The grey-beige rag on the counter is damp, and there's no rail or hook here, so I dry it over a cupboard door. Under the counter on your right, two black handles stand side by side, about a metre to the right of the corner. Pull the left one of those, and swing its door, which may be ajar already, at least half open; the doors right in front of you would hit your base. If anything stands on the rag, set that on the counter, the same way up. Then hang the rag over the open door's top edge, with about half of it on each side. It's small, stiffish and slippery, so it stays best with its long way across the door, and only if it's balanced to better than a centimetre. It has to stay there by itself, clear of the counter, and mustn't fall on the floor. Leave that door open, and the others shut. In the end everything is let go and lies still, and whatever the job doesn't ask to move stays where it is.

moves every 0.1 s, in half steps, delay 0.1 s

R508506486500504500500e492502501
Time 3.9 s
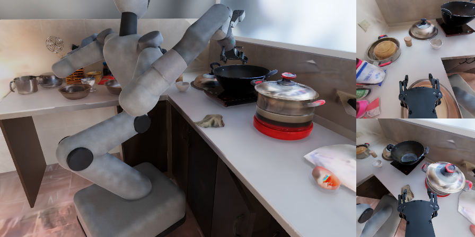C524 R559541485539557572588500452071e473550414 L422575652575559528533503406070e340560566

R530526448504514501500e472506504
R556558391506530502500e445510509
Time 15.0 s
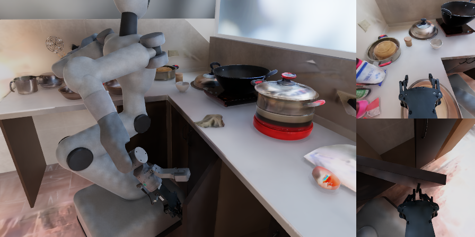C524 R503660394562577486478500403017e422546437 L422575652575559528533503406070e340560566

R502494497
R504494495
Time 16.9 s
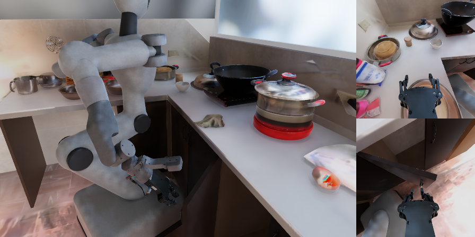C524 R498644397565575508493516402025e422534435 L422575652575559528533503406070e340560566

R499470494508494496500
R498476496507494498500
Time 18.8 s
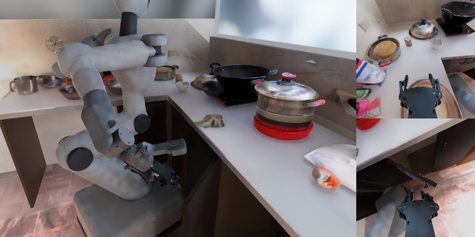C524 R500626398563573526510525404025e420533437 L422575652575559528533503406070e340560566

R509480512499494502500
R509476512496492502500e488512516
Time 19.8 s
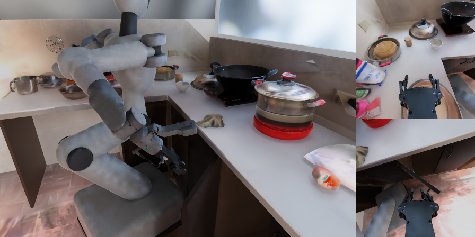C524 R505615404558576529521521404025e417535441 L422575652575559528533503406070e340560566

R517488521496486499500
R517486521494484501500e502514501
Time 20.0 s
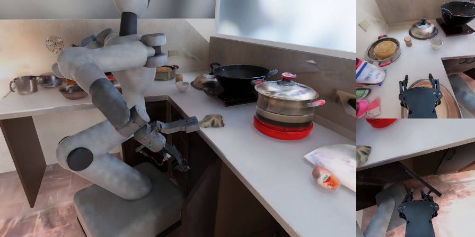C524 R507614406557576531525520405025e417535441 L422575652575559528533503406070e340560566

R512488514496488499500e499522504
R516490515498492496500
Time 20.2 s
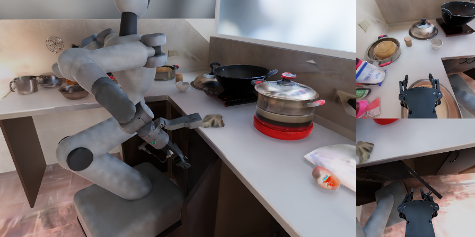C524 R508613408555577532530518406025e417536440 L422575652575559528533503406070e340560566

R515492519496490499500
R520490523496488499500
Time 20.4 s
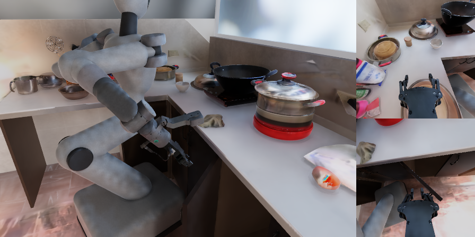C524 R509612409555577533533517407025e417537440 L422575652575559528533503406070e340560566

R519490522496486499500e505512496
R517492521496486499500e505516496
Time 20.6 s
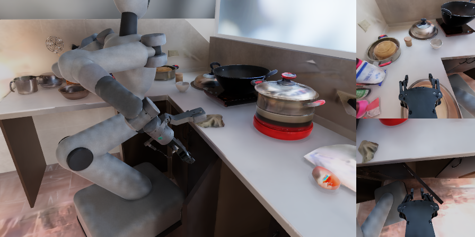C524 R511611412553578534537515408025e417537440 L422575652575559528533503406070e340560566

R523490523497488498500
R513494515497492500500
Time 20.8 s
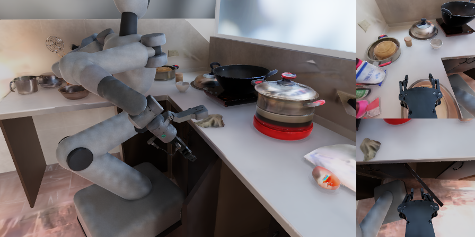C524 R513610414552578536541514410025e418538440 L422575652575559528533503406070e340560566

R512496514497492500500
R515494517496490499500
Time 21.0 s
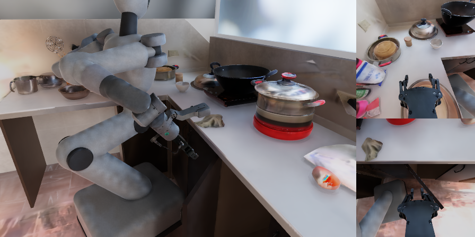C524 R514609415551578537544513411025e418538439 L422575652575559528533503406070e340560566

R519492522496488499500
R519492522496488499500e508512493
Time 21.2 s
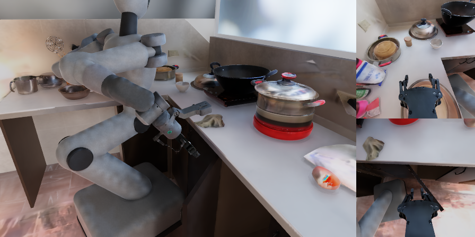C524 R515608417550578537547512412025e419538438 L422575652575559528533503406070e340560566

R519492522496488499500e508514493
R522492524496488499500
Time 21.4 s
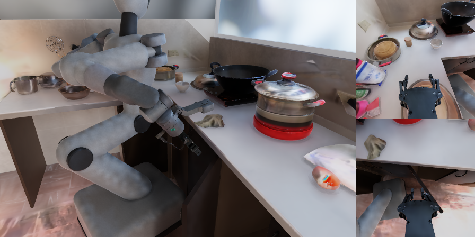C524 R517608419548579538550511414025e419538438 L422575652575559528533503406070e340560566

R517494521497490500500
R515494519497490500500
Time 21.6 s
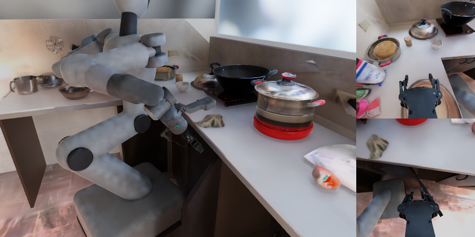C524 R519607422547579539554510416025e420539437 L422575652575559528533503406070e340560566

R515494519496488499500
R517494523496488499500
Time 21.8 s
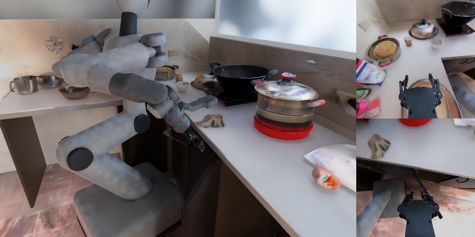C524 R520606424545580540556509418025e421539436 L422575652575559528533503406070e340560566

R517492523496488499500e509512492
R517492523496488499500e512512491
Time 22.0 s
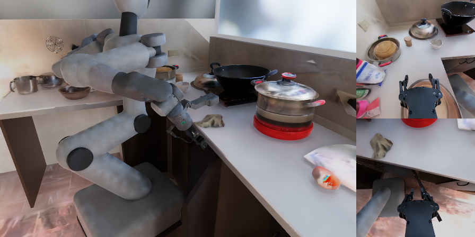C524 R522606426544580541560508420025e422539435 L422575652575559528533503406070e340560566

R520492526497488498500
R515496519497490500500
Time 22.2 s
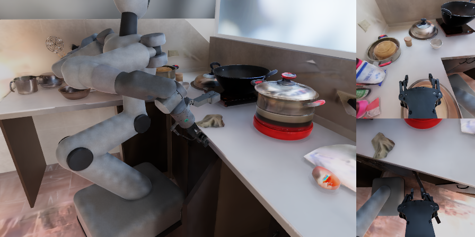C524 R524605428542581541563507423025e423540434 L422575652575559528533503406070e340560566

R514496518497490500500
R514496521496488499500
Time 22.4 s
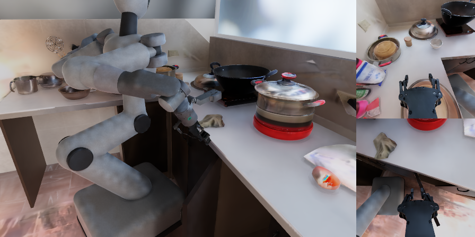C524 R525604430541581542566506425025e424540433 L422575652575559528533503406070e340560566

R513494525496488499500
R515494527496488499500
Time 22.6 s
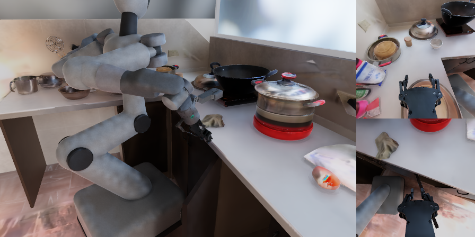C524 R526604433539581543569505428025e425539432 L422575652575559528533503406070e340560566

R515496524496488499500
R515496524496488499500e514510488
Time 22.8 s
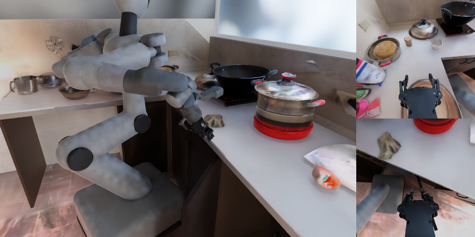C524 R528603436537582544572504431025e427539430 L422575652575559528533503406070e340560566

R512496517496490499500e512512491
R514496521498490499500
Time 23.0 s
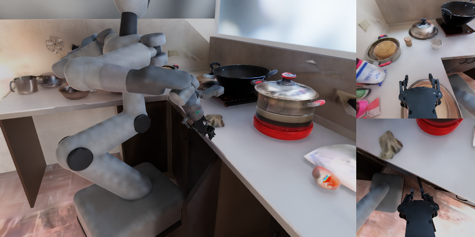C524 R529603437536582544574503433025e427540430 L422575652575559528533503406070e340560566

R512496524497488500500
R512496527496488499500
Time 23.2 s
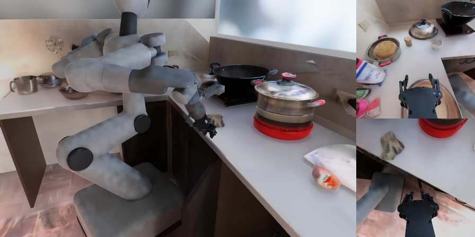C524 R530602439535583544577502436025e429540429 L422575652575559528533503406070e340560566

R512498527496488499500
R512498527496486499500
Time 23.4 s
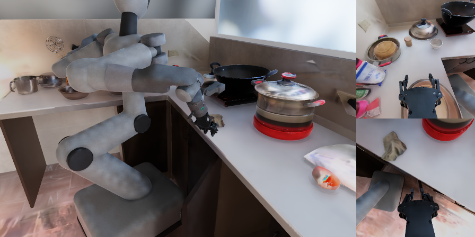C524 R531602442533583545579501439025e430540427 L422575652575559528533503406070e340560566

R512498527496486499500
R508498519497492500500
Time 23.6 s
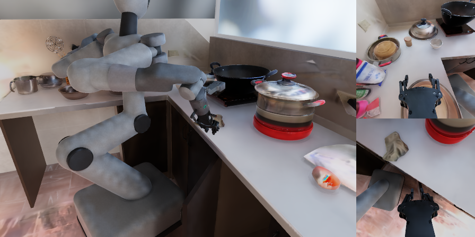C524 R532601445531584545582500443025e432540426 L422575652575559528533503406070e340560566

R507500520500492500500
R509500525498488499500e517510491
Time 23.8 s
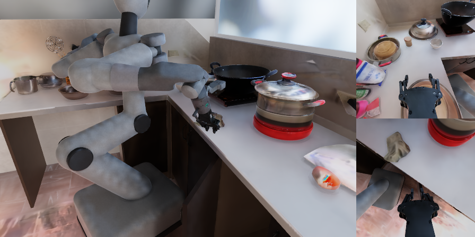C524 R533601447530584545584500445025e433540425 L422575652575559528533503406070e340560566

R510498530498486499500
R511498531498486499500
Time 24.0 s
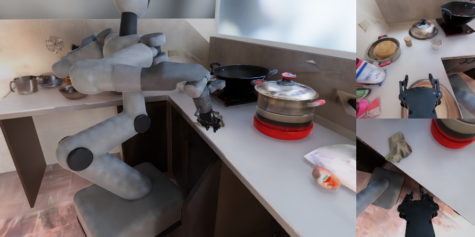C524 R534601449528584546586499449025e435541424 L422575652575559528533503406070e340560566

R511498529498486499500
R510500530498486499500
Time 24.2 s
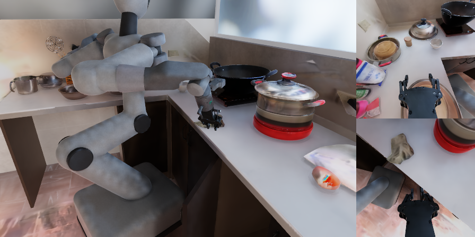C524 R535601452526584547588499453025e437541423 L422575652575559528533503406070e340560566

R508500532498486499500
R508500532497486500500
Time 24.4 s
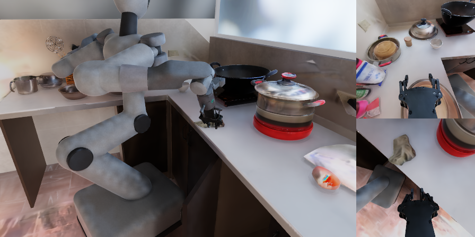C524 R536601455524585548590498457025e439541421 L422575652575559528533503406070e340560566

R507500530497486500500
R507502530500486500500
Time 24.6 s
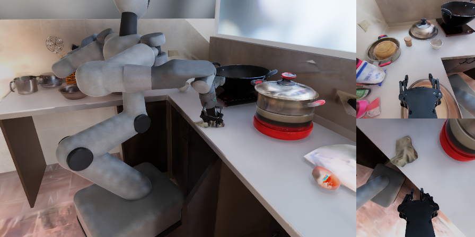C524 R537601458522585548592498461025e442541420 L422575652575559528533503406070e340560566

R505502529500486500500
R508500529498486499500
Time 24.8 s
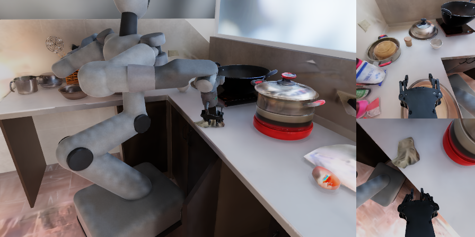C524 R537601461520585549594498465025e444541419 L422575652575559528533503406070e340560566

R505500519498490499500
R504502521498492499500
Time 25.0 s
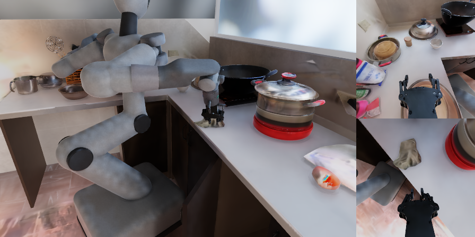C524 R538601464518585549595497470025e447541417 L422575652575559528533503406070e340560566

R505502526498490499500
R506502532498486499500
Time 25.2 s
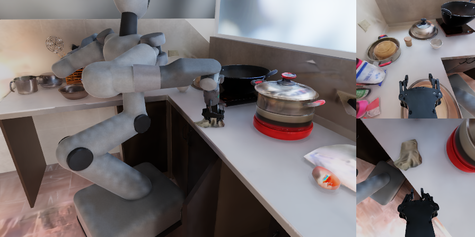C524 R538601466516586549596497473025e449541417 L422575652575559528533503406070e340560566

R504502531498486499500
R504502531498488499500
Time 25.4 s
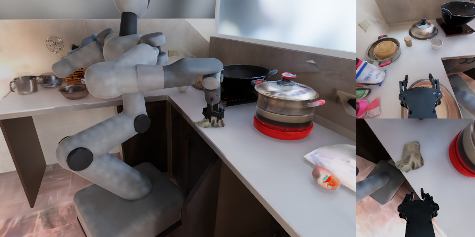C524 R539601468515586549597497477025e451541416 L422575652575559528533503406070e340560566

R504502531498488499500
R505502524500490500500
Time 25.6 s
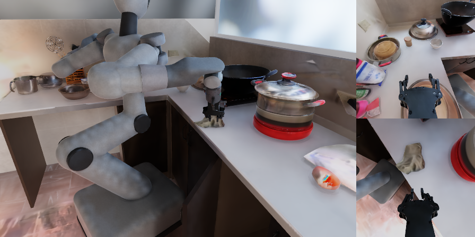C524 R539601471513586550598496481025e453541415 L422575652575559528533503406070e340560566

R506502522500490500500
R506502525498488499500
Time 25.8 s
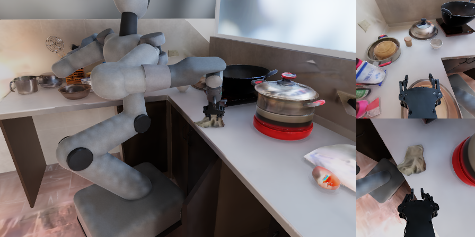C524 R539601474511586550599496484025e456541414 L422575652575559528533503406070e340560566

R504504528498488499500
R504504531498488499500
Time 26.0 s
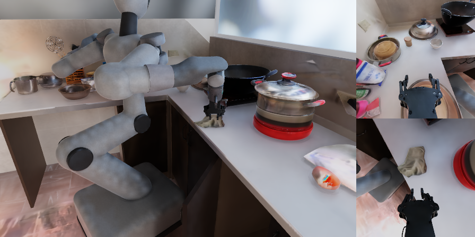C524 R540601476509586550599496489025e459541413 L422575652575559528533503406070e340560566

R504502531497486500500
R504502531497486500500
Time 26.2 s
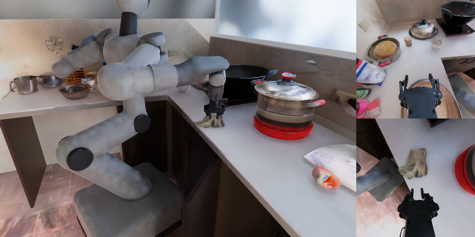C524 R540601479507586550600496493025e462541413 L422575652575559528533503406070e340560566

R504502521498490499500
R504502521498492499505
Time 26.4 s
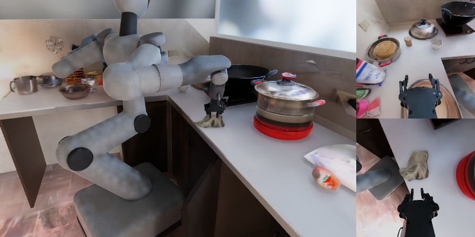C524 R540602482505587549600496497025e466540412 L422575652575559528533503406070e340560566

R505502526498490499505
R504502528500488500500
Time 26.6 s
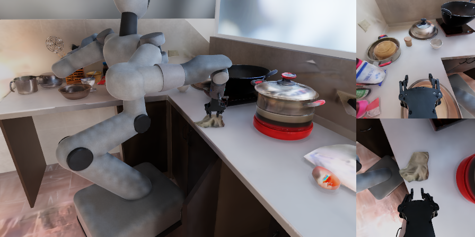C524 R541602484504587549600496500027e468540412 L422575652575559528533503406070e340560566

R503502525500488500500
R506502522498490499500
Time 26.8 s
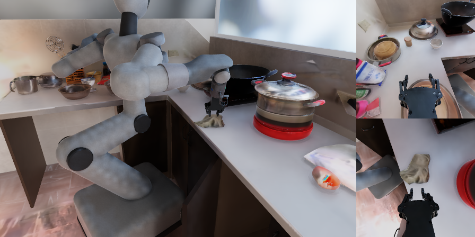C524 R541602487502587549600496504029e472540412 L422575652575559528533503406070e340560566

R504502521498492499500
R505502516498494499500
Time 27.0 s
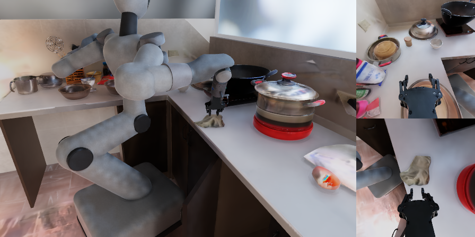C524 R541602489500587549600496508029e475540411 L422575652575559528533503406070e340560566

R503502515500494500500
R505502514500494500500
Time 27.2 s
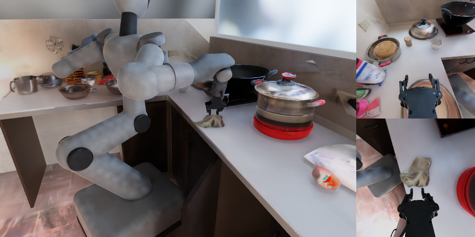C524 R541602491499588548599495510029e477540411 L422575652575559528533503406070e340560566

R504502508
R502500507500496500500
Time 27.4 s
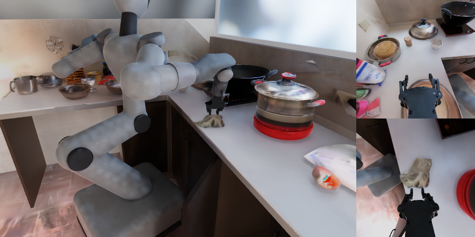C524 R542602492498588548599496512029e479540411 L422575652575559528533503406070e340560566

R503500510500496500500
R503500512500494500500
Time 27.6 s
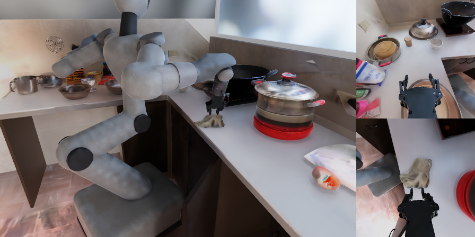C524 R542602492498588548599496513029e480540411 L422575652575559528533503406070e340560566

R503502510
R503502510500496497500
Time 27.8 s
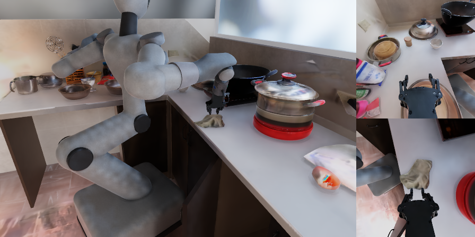C524 R542602494497588548599496515029e481540412 L422575652575559528533503406070e340560566

R501502508
R501500508500496500500
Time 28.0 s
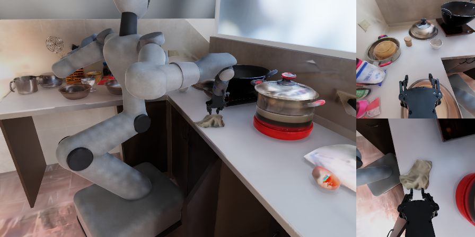C524 R542602494497588548599495515029e482539412 L422575652575559528533503406070e340560566

R502500507
R502500507500496500500
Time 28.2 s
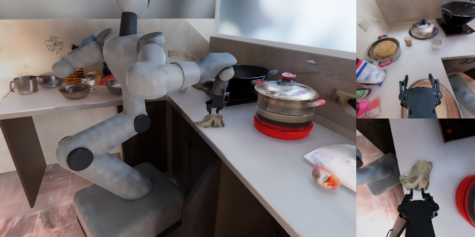C524 R542602495496588547598495517029e483539412 L422575652575559528533503406070e340560566

R502502507
R502502507
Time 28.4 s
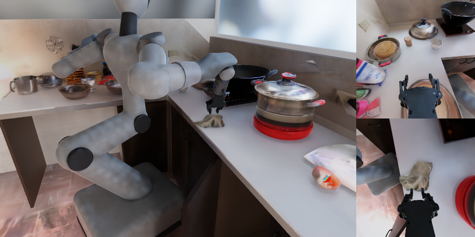C524 R542602496496588547598495518029e484539412 L422575652575559528533503406070e340560566

R502500507500498500500
R502500507
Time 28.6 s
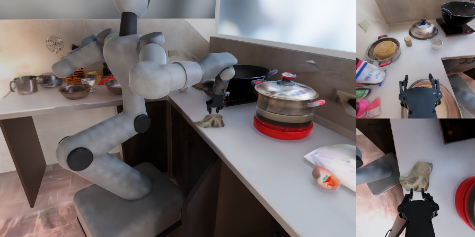C524 R542602496495588547598495518029e485539412 L422575652575559528533503406070e340560566

R502502507500496500500
R502502507
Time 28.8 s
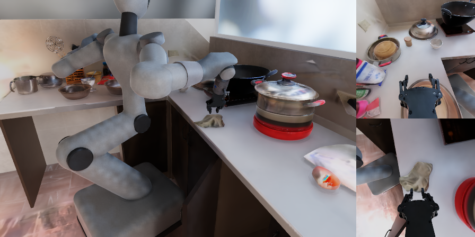C524 R542602497495588547598495519029e486539412 L422575652575559528533503406070e340560566

R502500507
R502500504
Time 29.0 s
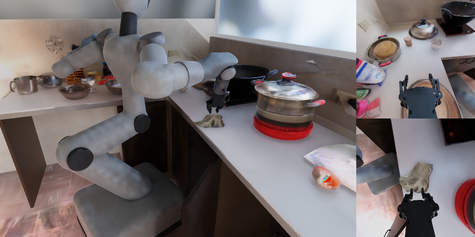C524 R542603498494588547598495520029e487539412 L422575652575559528533503406070e340560566

hold
hold
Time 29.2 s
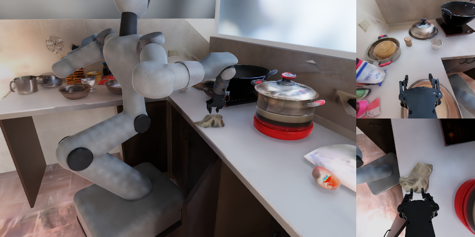C524 R543603498494588547598495521029e487539412 L422575652575559528533503406070e340560566

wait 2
R502510507498498496500
R503518515498498493500
R498522519499498494500
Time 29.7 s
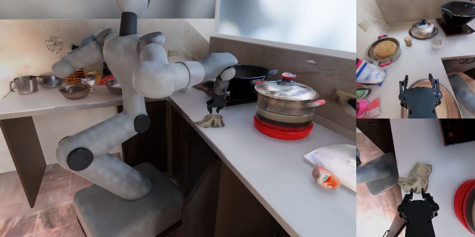C524 R543604499496588547598493521029e488539412 L422575652575559528533503406070e340560566

R497522520499498494500
R497522520498498493500
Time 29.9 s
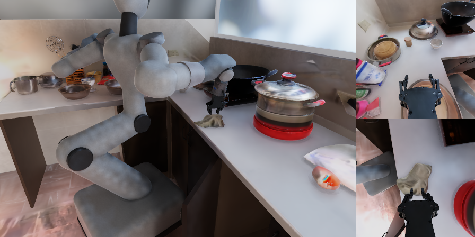C524 R544606501498588547597491521029e489539412 L422575652575559528533503406070e340560566

R497514513e505516504
R497516513498498496500e502520504
